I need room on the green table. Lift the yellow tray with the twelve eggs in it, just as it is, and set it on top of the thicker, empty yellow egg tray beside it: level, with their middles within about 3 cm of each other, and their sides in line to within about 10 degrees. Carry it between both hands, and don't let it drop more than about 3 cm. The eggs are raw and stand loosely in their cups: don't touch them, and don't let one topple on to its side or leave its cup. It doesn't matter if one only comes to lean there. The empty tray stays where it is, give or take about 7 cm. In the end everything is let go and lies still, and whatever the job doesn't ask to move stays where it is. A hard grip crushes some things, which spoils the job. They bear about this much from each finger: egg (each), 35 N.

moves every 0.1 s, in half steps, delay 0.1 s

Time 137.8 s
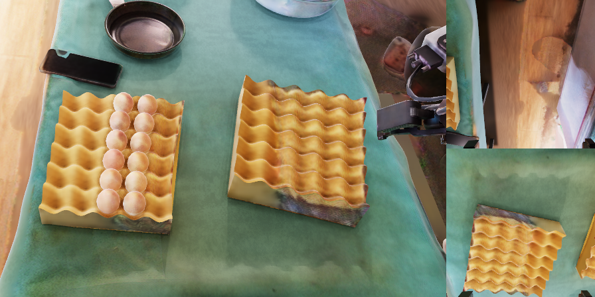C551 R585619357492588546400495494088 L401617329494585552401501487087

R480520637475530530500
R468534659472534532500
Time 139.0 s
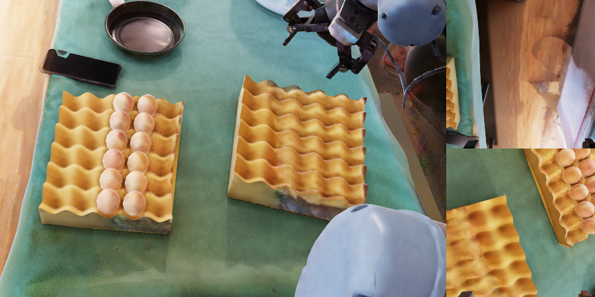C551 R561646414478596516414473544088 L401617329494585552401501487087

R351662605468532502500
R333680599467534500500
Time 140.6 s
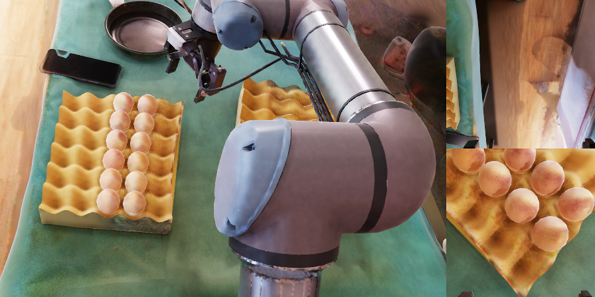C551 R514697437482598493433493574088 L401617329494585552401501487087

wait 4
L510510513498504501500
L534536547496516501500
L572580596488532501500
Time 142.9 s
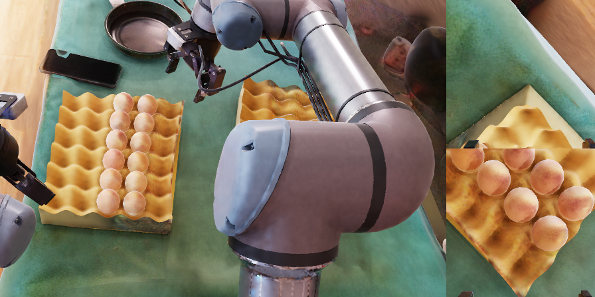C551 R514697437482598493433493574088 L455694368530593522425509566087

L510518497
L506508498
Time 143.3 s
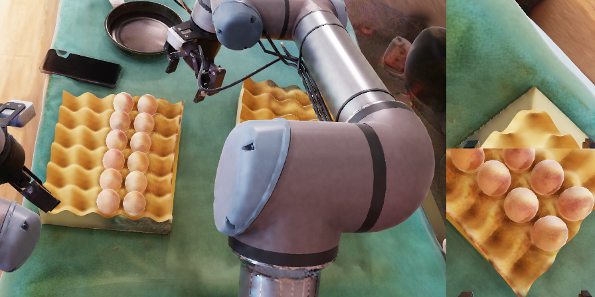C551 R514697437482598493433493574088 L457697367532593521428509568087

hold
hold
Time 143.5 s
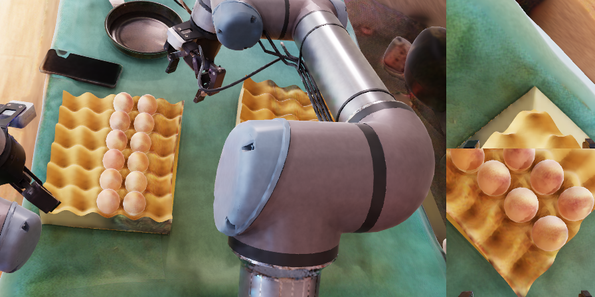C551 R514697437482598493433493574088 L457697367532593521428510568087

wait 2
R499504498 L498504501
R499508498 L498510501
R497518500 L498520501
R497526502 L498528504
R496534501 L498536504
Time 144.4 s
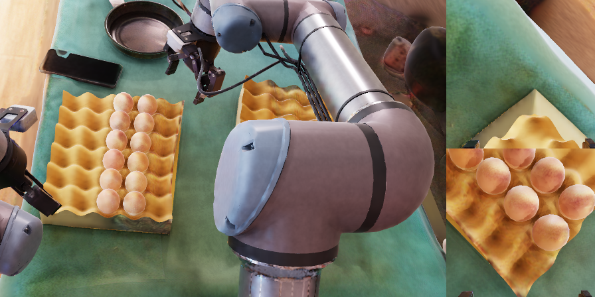C551 R514699437482598494433493574088 L457700367532593520428510569087

R494548499 L498542501
R496550498 L500542503
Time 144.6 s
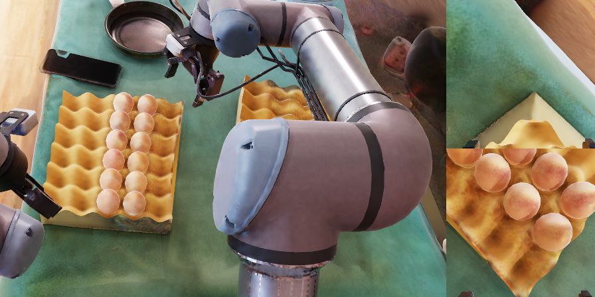C551 R514701437482598494433493574088 L457703368532593520428510569087

R493548498 L500542503
R496540498 L500532503
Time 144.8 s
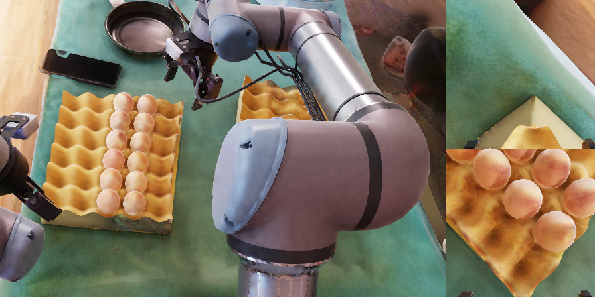C551 R514704437482598494433493574088 L457705368532593520428510569087

R495538496 L500532503
R495536496 L501530504
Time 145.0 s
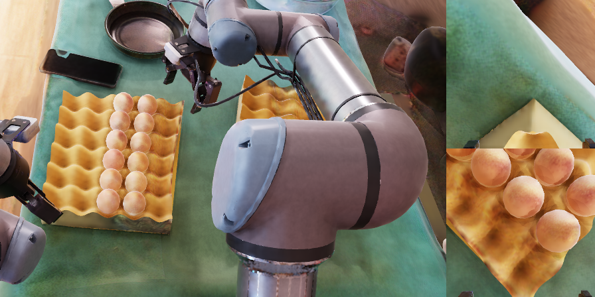C551 R514706437482598494433493574088 L457707368532593520428510569087

R495532496 L502526503
R495532496 L502526503
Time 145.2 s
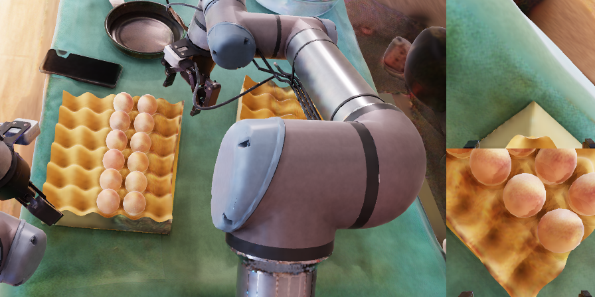C551 R514708437482598494433493574088 L457709368532593520428510569087

R494532495 L502526503
R494532495 L502526503
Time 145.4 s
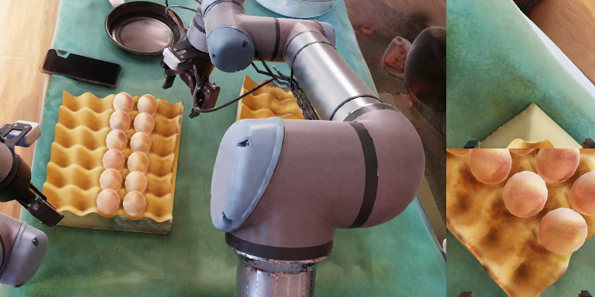C551 R513709436482598494433493574088 L458711368532593521428510569087

R494528495 L502522503
R494526495 L502520503
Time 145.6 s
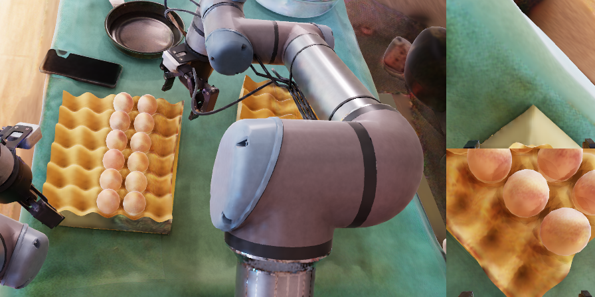C551 R513711436482598494433493574088 L458712368532593521428510569087

R492524496 L504518505
R492524496 L504516505
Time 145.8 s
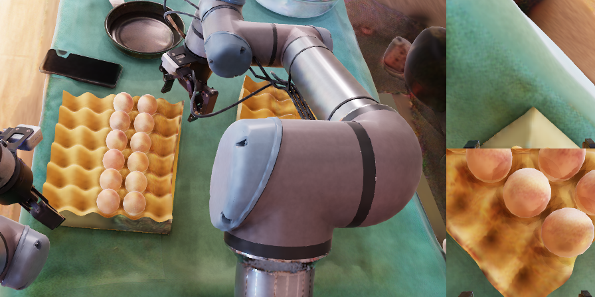C551 R513712436482598494433493574088 L458713368532593520428510569087

R493522498 L504516505
R495522496 L504516505
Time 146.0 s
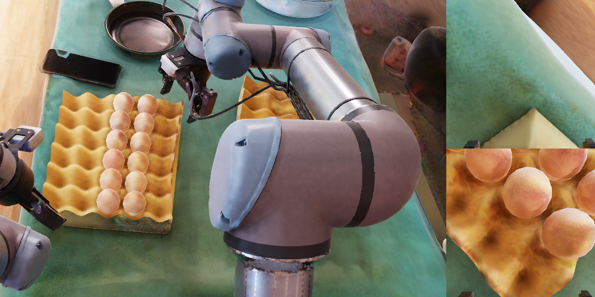C551 R513713436482598494433493574088 L458714369532593520428510569087

R495518496 L501512504
R495516496 L501510504
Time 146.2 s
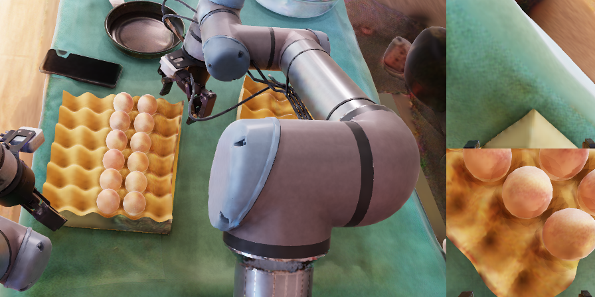C551 R512714436482598494433493574088 L459715369532593520428510569087

R495516496 L501510504
R495516496 L504508505
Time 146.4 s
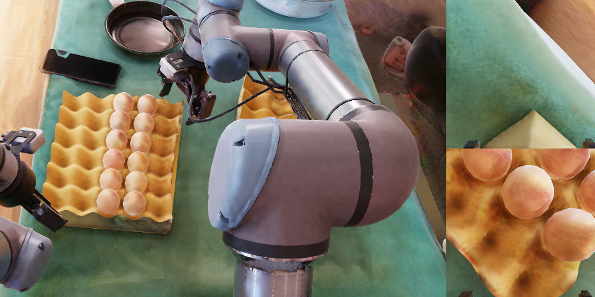C551 R512715436482598494433493574088 L459716369532593520428510569087

R495516496 L504508505
R494516495 L504508505
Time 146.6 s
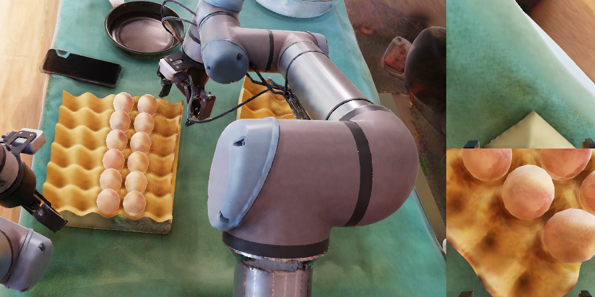C551 R512715435482598494433493574088 L459717369532593520428510569087

R494514495 L504506505
R495512496 L502504506
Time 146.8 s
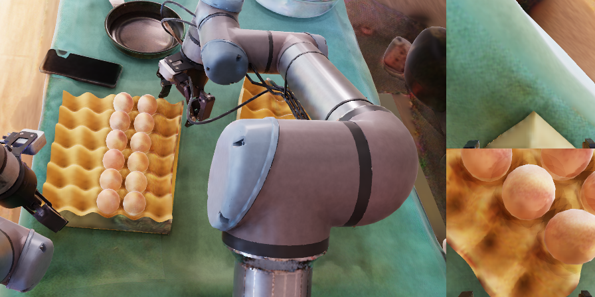C551 R512716435482598494433493574087 L459717369532593520428510569087

R495512496 L502504506
R495512496 L502504506
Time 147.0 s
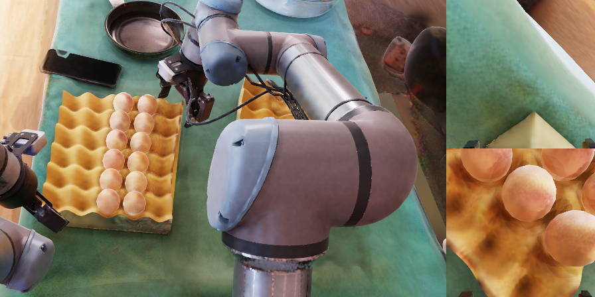C551 R512716435482598494433493574088 L459717369532593520428510569087

R495514496 L502506506
R495512496 L502504503
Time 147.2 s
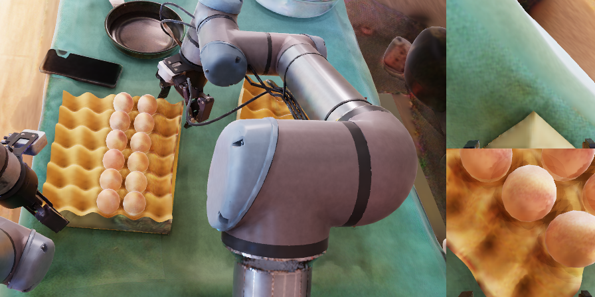C551 R512716435482598494433493574088 L459718370532593520428510569087

R496510498500500500492 L502502503500500500491
R498508497500500500492 L501502502500500500491
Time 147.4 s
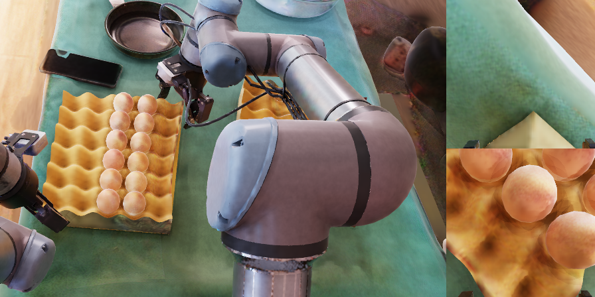C551 R511717435482598494433493574088 L459718370532593520428510569087

R499508498498500501486 L500500503500500500485
R499506498498500501486 L500498503500500500485
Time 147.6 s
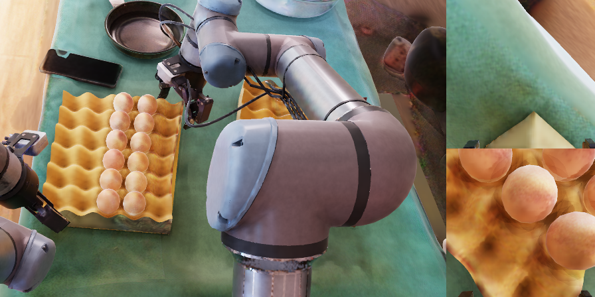C551 R511717435482598494433493574084 L459718370532593520428510569083

R500504500498500501483 L500498503500500500484
R500500500500500500488 L498496501500500500488
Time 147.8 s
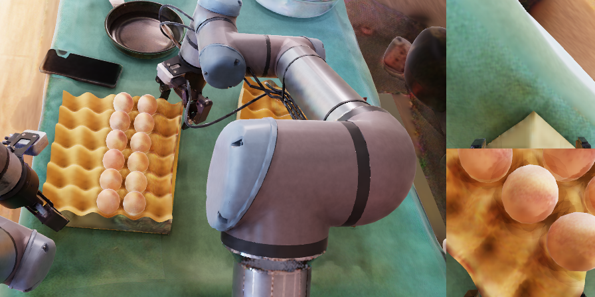C551 R511718435482598493433493574078 L459718370532593520428510569077

R501496502500500500485 L497496500500500500485
R502494503500500500488 L499496498500500500488
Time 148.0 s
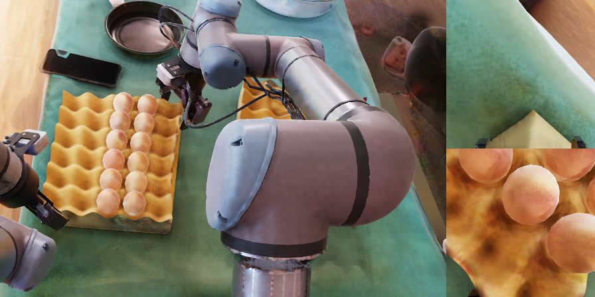C551 R511718434482598493433493574071 L459718370532593520428510569070

R502494503500500500485 L499496498500500500485
R502494503500500500488 L499496498500500500488
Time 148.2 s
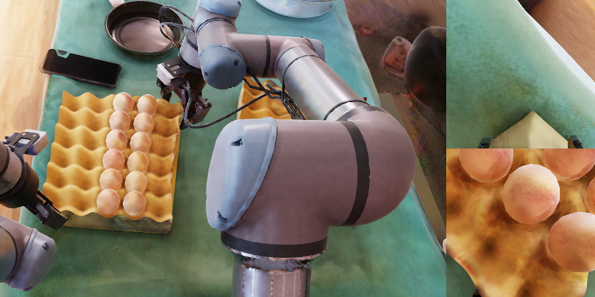C551 R511718434482598493433493574067 L459718370532593520428510569066

R501494502500500500483 L500496500500500500484
R500496500500500500485 L498494497500500500486
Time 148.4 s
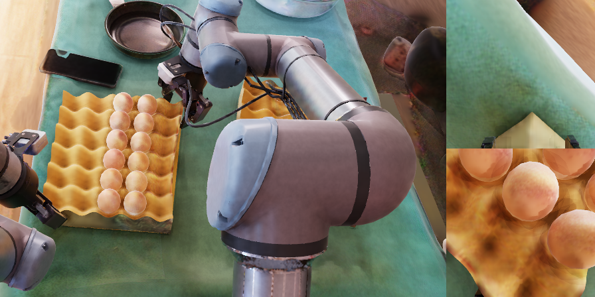C551 R512718435482598493433493574064 L459718370531593520428510569062

R500496500500500500461 L499494498500500500463
R500496500500500500462 L499494498500500500464
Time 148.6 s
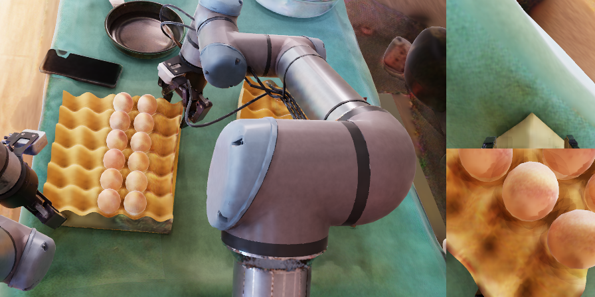C551 R512718435482598493433493574064 L459718370531593520428510568061

R498496501500500500462 L499494498502500499465
R497496500 L500496500502500499466
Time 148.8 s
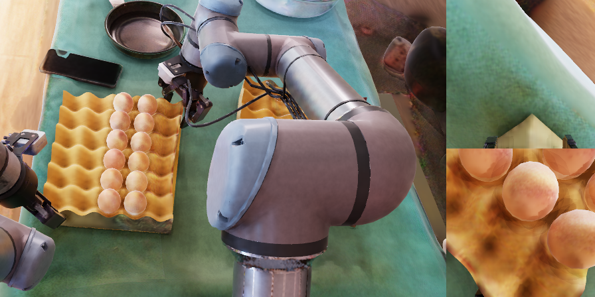C551 R512718435482598493433493574064 L459718369531593519428510568058

R497496500 L500496500502500499467
R497496500 L501496502502500499468
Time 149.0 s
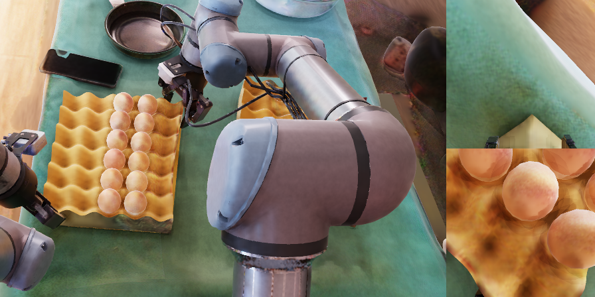C551 R512718435482598493433493574064 L459718369531593519428510568057

R497496500 L501496502
R497496500 L501496502
R497496500 L501496502
R497496500 L501496502
R497494500 L501494502
R497494500 L501494502
R496492498 L501492502
R496490498 L501490502
R496486498 L502486503
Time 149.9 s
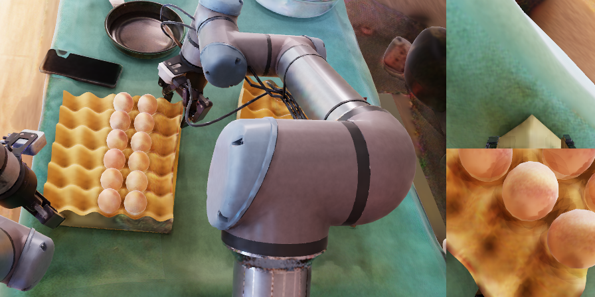C551 R512718435482598493433493574064 L459718369531593519428510568056

R496480498 L502480503
R499470498 L504470505
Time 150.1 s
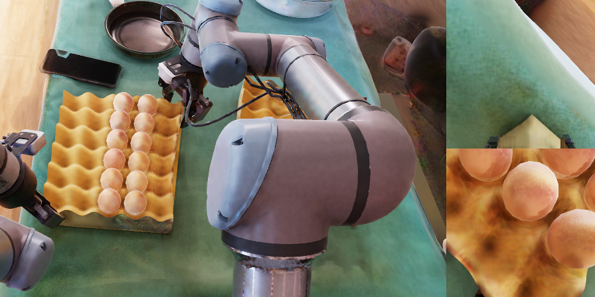C551 R512718435482598493433493574064 L459717369531593519428510568055

R500460500 L506462505
R508446501 L513448507
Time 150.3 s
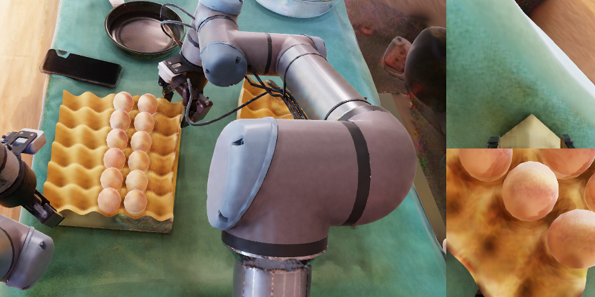C551 R512717435482598493433493574064 L459716369531593519428510568055

R517436502 L520438510
R531424504 L534428511
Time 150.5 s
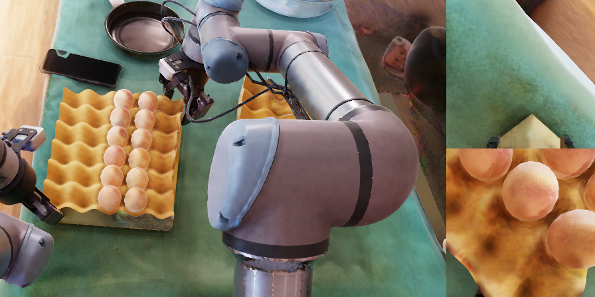C551 R513714435482598493433493574064 L459713369531593519428510568055

R541418507500502500490 L544420514502502499490
R551414506 L553418517
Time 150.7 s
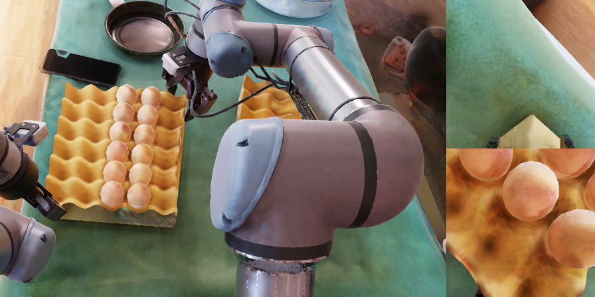C551 R514711435482598493433493574064 L460710370531593519428510568055

R559414508 L559416518
R565416508 L565418518503504500490
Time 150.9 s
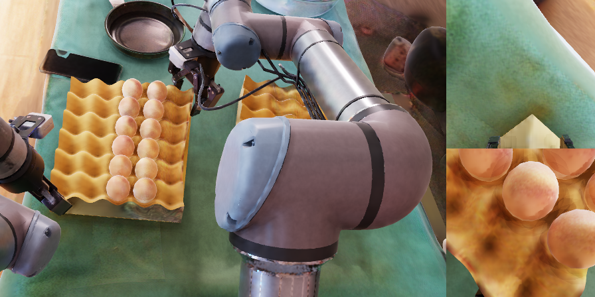C551 R518705436482598493434494575064 L464705371531593519428510569054

R569418507500502500490 L570420519
R572420508 L573422519
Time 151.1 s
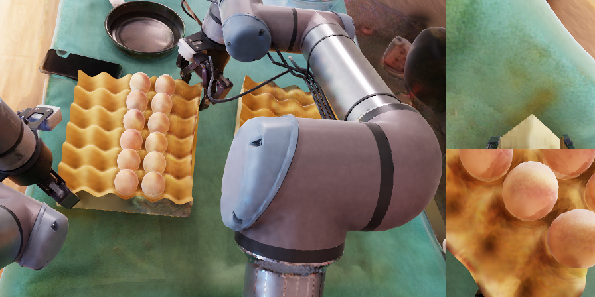C551 R522701437482598493434494575064 L468700371531593519429510569054

R575422508500504500490 L574424521502504499490
R577424508 L577426521
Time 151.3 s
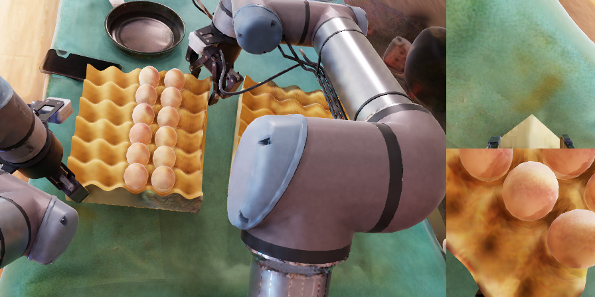C551 R527696437482598493434494575063 L472696372531593519429510570054

R579426510 L578428523
R575432508501504502490 L574434521503504498490
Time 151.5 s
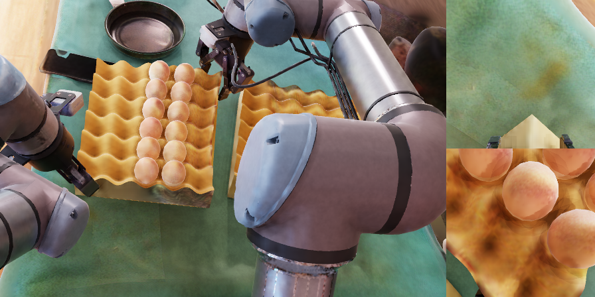C551 R530694438483598493435494576063 L475693373531593518429510570054

R569436507 L572440521
R558446506 L561448516
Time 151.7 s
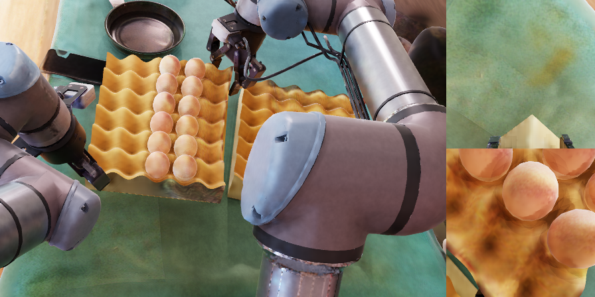C551 R535690439482598493436494576063 L479690374531593518430510570054

R546454504 L551456514
R530466502 L536468510
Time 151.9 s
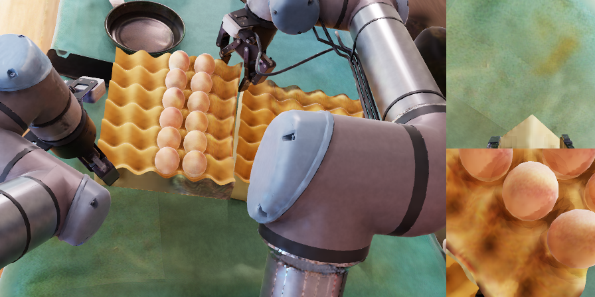C551 R539687439482598493436494577063 L483687375532593518430510571054

R516476501 L526478508
R507482499 L516486505
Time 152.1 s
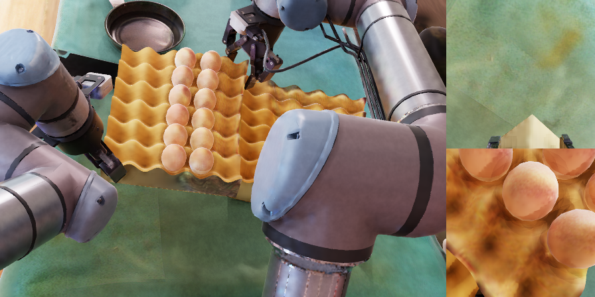C551 R542685440482598494436493577063 L485685376532593518430510571054

R502486499 L511490504
R499488498 L508492504
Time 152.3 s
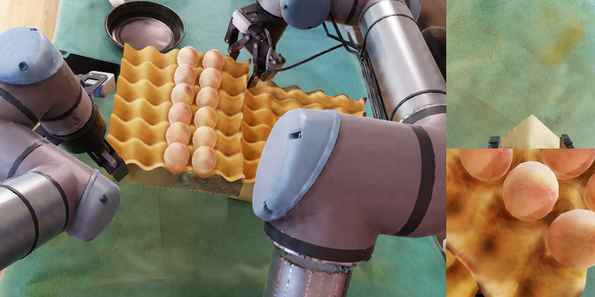C551 R543685440482598494436493577063 L486684376532593518430510571054

R498488497 L505492504
R496490498 L505494504
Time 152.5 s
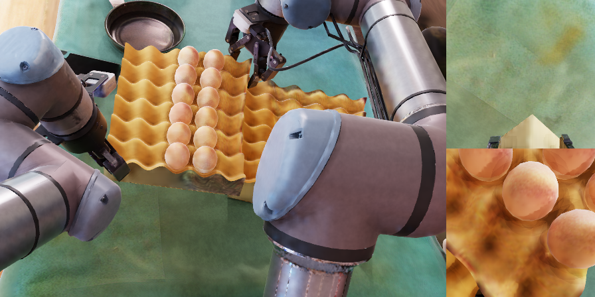C551 R543685440482598494436493577063 L486684376532593518430510571054

R495490496 L505494504
R500490497 L508494504
R503490498 L511494504
R512490499 L518494507502502499490
R517492499 L523496507
R527492502500502500490 L533496510
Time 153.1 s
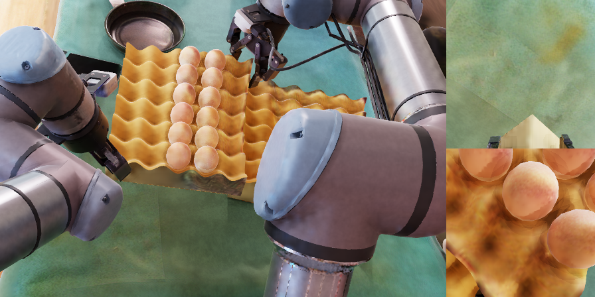C551 R544685440482598494436493577063 L487684376532593518431510571054

R534492501 L539498511
R540494502 L544498511502502499490
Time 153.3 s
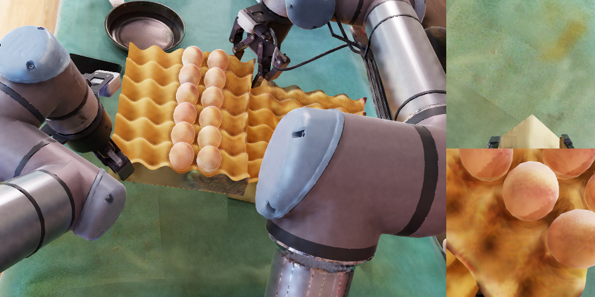C551 R545685440482598494437493577063 L488684377532593518431510572054

R535494503 L541498511
R538494503 L541496511
